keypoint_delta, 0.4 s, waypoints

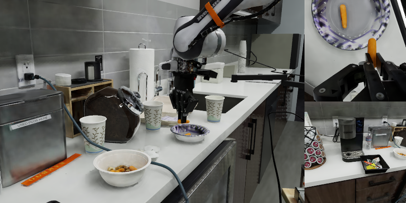R 106 273 957, -2 100 2, 55 3 -84, 13. Camera 372, 0 21 98, 100 0 0

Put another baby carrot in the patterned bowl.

R512516544513502486496500506
